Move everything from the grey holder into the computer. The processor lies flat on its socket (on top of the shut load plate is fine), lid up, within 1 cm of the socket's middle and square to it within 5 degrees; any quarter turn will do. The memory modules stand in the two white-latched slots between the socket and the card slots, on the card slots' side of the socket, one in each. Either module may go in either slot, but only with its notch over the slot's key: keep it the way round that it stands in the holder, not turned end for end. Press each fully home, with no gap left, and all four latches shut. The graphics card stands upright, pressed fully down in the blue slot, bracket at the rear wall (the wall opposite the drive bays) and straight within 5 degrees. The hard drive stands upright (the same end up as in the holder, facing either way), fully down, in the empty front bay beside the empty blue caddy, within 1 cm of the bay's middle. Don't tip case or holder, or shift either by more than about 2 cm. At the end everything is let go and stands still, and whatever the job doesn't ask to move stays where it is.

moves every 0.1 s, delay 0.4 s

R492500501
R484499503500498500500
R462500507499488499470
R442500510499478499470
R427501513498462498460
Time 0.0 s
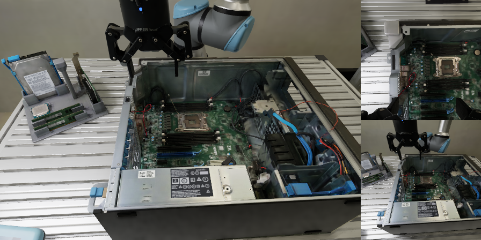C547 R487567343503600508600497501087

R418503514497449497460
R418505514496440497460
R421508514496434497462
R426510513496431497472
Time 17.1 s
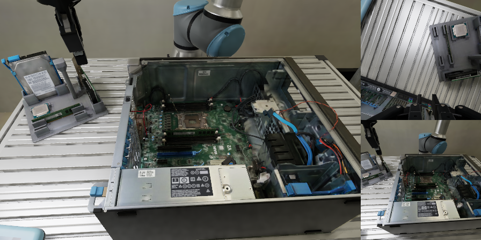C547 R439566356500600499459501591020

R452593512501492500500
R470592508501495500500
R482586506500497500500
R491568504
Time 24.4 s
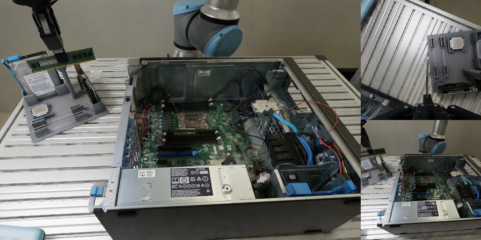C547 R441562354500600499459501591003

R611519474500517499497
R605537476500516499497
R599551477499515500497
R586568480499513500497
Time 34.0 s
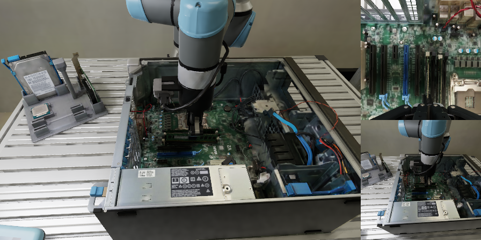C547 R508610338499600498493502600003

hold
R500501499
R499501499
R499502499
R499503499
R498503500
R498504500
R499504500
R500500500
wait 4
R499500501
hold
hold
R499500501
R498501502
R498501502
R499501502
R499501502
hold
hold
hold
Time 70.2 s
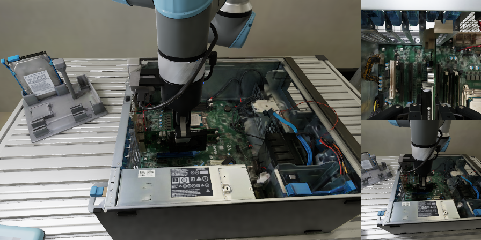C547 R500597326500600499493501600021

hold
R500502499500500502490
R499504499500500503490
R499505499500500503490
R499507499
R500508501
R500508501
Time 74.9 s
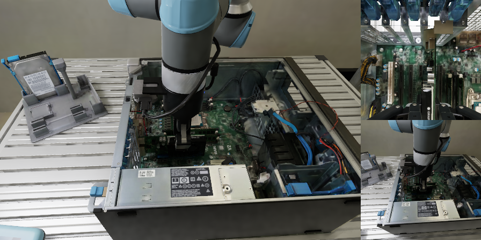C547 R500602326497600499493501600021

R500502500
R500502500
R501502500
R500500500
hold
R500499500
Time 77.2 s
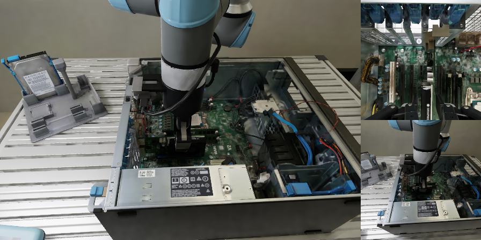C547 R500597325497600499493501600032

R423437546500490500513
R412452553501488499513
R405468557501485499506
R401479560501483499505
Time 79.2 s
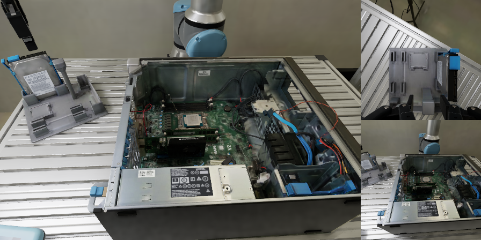C547 R401570382500600500445500584045

R496510503
R498507501
R499504501
R500503500
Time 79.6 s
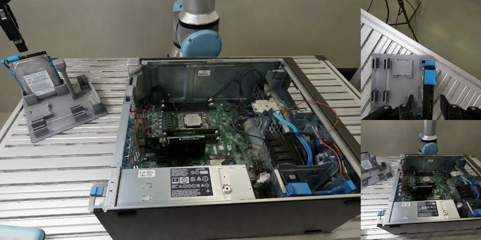C547 R390576388500600500444500583045

hold
hold
hold
hold
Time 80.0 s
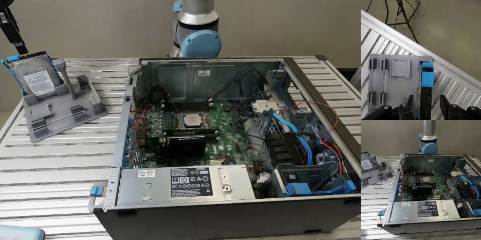C547 R389577389500600500444500583045

hold
R500505499
R500510499501501500500
R500518499
R500525499
R500526499
R500525500
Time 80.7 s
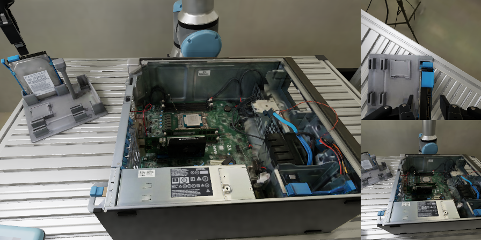C547 R389578389500600500444500583045

R500519500
R500512500
R500507500
R500503500
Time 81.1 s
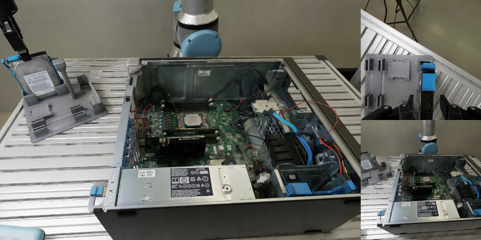C547 R389583388500600500445500583045

hold
hold
R500501500500501500460
R500500500500501500460
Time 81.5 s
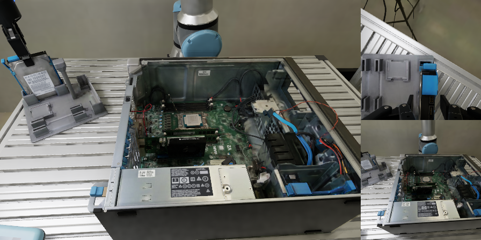C547 R389587388500600500445500583045

R500500500500501500460
hold
R500500500500500500470
R500500500500500500472
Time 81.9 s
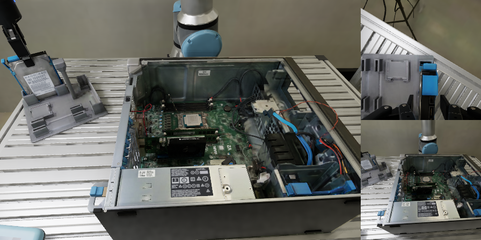C547 R389587388500600500445500583045

R500500500500500500472
R500500500500500500472
R499493500
R499486499
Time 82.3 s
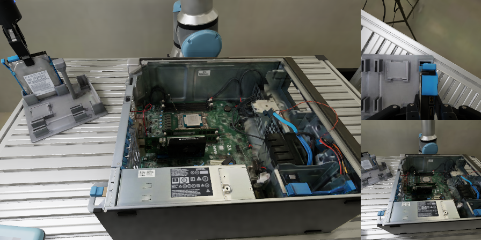C547 R389587388500600500445500584028

R499476499
R498466499
R498459499
R498455500
R498443500
R499431500
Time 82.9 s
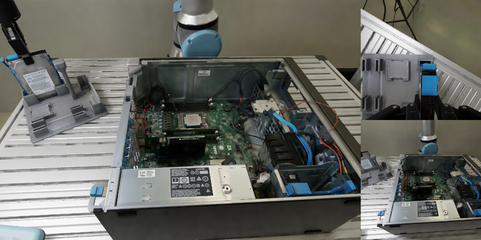C547 R390585388501600501445500584028

R499414500
R500401500
R504396498
R509396496
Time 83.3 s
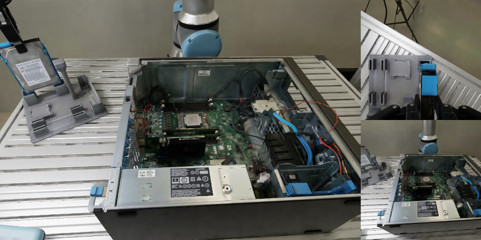C547 R389575388501600501445500584028

R529408485
R547420475
R568438464499502501490
R582453456
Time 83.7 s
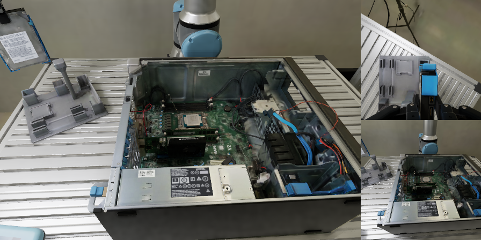C547 R389554388501600501445500584028

R592467451499505501490
R597476448500506501490
R601485447500508500490
R602490446500509500490
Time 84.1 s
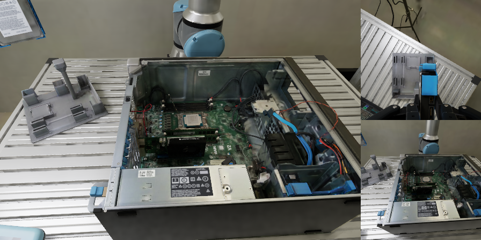C547 R399534383501600501446500584028

R603494446500510500490
R603497446500511500490
R603499446500512500490
R603500446500513500490
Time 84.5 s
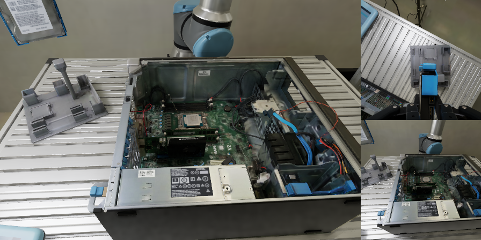C547 R421528370500600500450500586027

R603502446500513500490
R603503446500514501490
R603504446499514501490
R603504446499514501490
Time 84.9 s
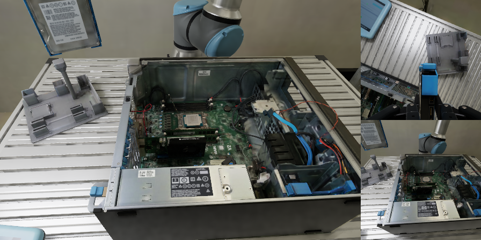C547 R449527355500600500459500591028

R603506445499514500490
R603505445499514500490
R602505444499513500490
R603506444500512500490
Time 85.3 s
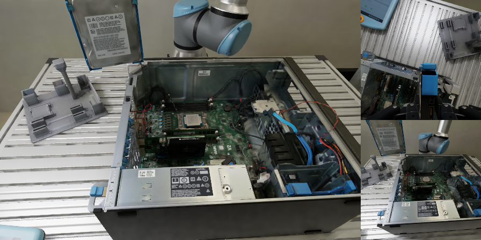C547 R474528342500600500470500595027

R603507444500511500490
R603507444500511500490
R603508444499509500490
R603508444499508500490
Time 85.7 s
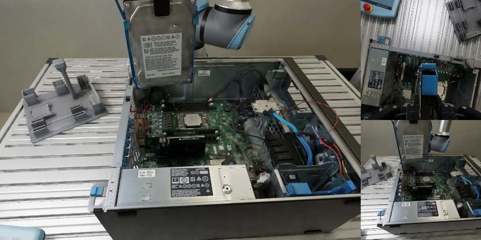C547 R495530331500600500479500598028

R602509445499507500490
R601510446499505500490
R591510451499504500490
R581511456
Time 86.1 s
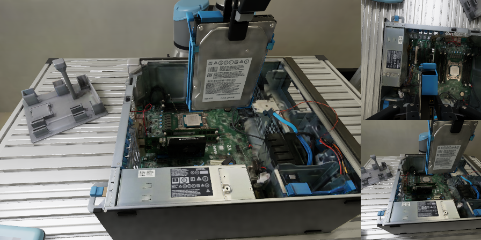C547 R520532317500600500488500599028

R561511467
R545510476
R528507485
R516504491
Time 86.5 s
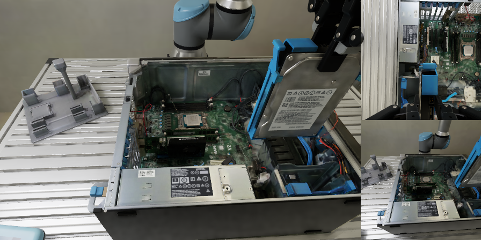C547 R543534305500600500493500600028

R508502494
R504500497
R502499498
hold
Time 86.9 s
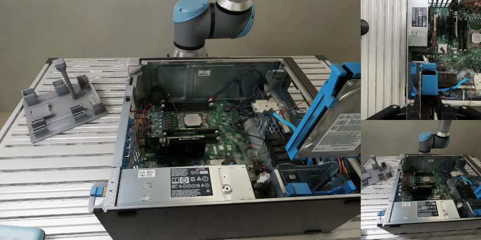C547 R555537298500600500494500600028

hold
R498499500
hold
hold
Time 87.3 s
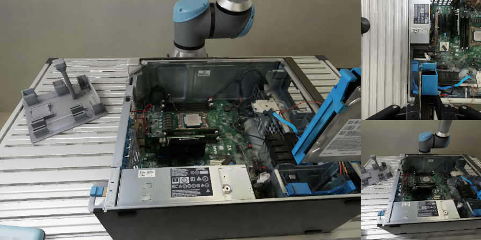C547 R557538297500600499494501600028

hold
hold
hold
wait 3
R500506501
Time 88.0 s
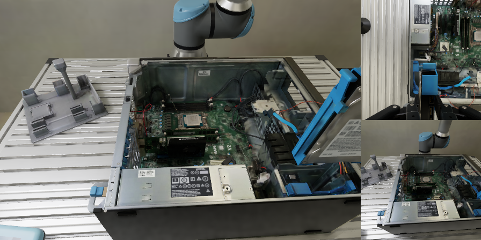C547 R557537297500600499494501600028

R500512501
R499519501
R499524501
R499530500
R499534500
R499541500
R499546499
R499551499
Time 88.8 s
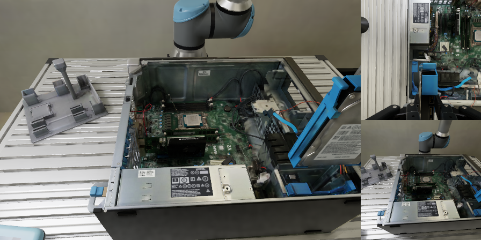C547 R557541297500600499494501600028

R498554499
R498556499
R497558499
R498558499
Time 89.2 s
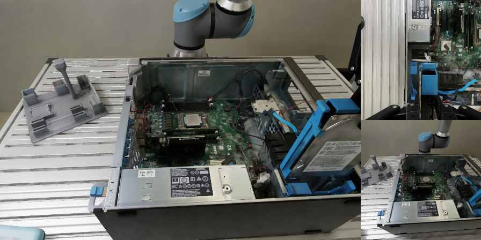C547 R556550298500600499494501600028

R498558499
R499558499
R499558499
R499550499
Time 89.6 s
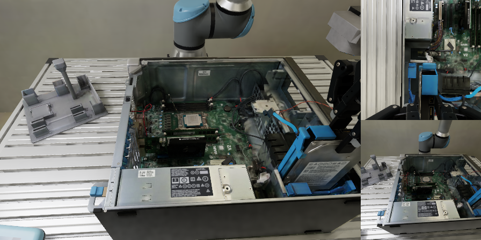C547 R556563297500600499494501600028

R499542499
R500529499
R500519500
R500511500
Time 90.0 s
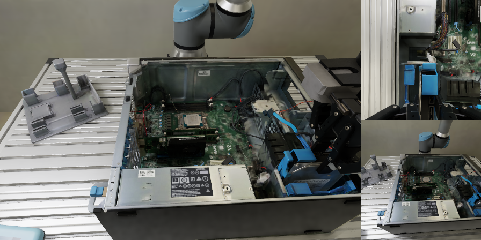C547 R556576297500600499494501600028

R500506500
R500504500
R500503499
R500503499
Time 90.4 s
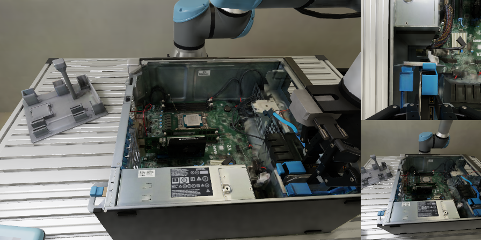C547 R556584297500600499494501600028

hold
hold
hold
hold
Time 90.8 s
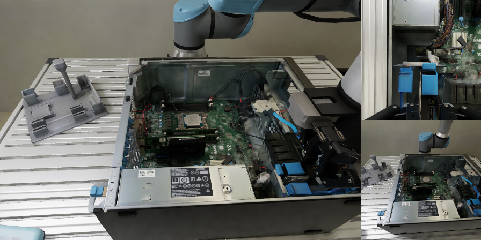C547 R555585297500600499494501600028

R500500500
R500501500
R500502500
hold
R500500500
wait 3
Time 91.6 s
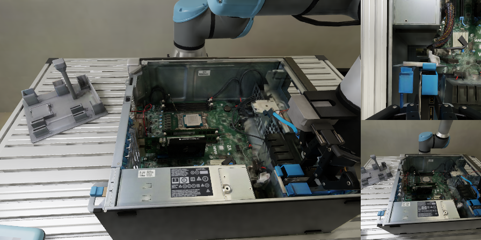C547 R556586297500600499494501600028

R500500500
R501501501
hold
R501502500
R501502500
R501502500
R501503500
R501503500
R501503500
R500502500
R500502501
R500500500
hold
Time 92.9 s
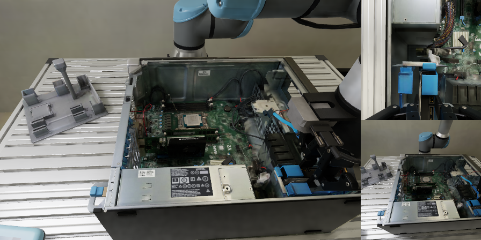C547 R556586297500600499494501600028

R500499500
R500498501
R500497501
R500497501
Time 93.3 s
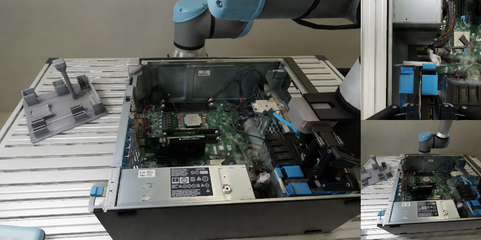C547 R556586297500600499494501600028

R500497500
R500497500
R500497500
R500497499
R500498499
R500498499
hold
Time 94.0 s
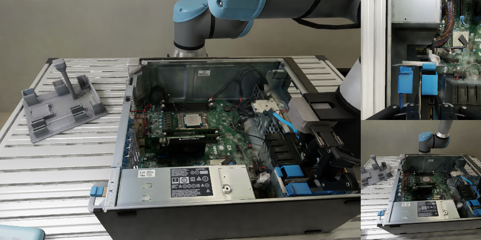C547 R556586297500600499494501600028

hold
hold
hold
R500500501499500500514
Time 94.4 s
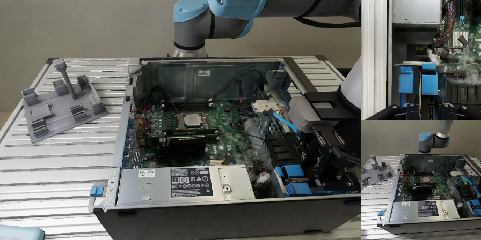C547 R556586297500600499494501600028

R500500502499500500507
R500500502499500500507
R499501502500500500507
R499501502
R500502502
R500502501
